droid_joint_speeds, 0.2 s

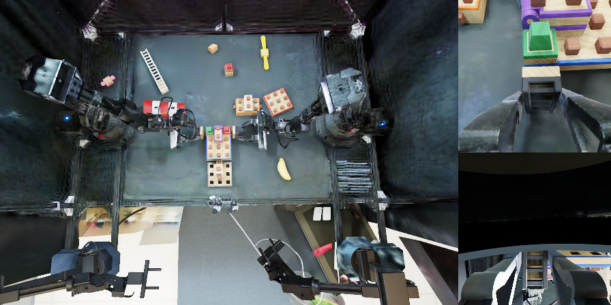R joints 10 24 60 9 -70 2, -44 -52 43, -2 97 -24, -100 -1 5, 31. L joints -12 0 65 -17 -32 5, -44 106 53, -3 -84 -55, -100 0 6, 30. Camera -310 -5 1035, 19 -1 -98, -1 -100 1

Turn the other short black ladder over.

[0.01, -0.01, 0.00, 0.01, 0.02, 0.00, 0.70, -0.02, 0.03, -0.05, -0.04, 0.02, 0.02, 0.70]
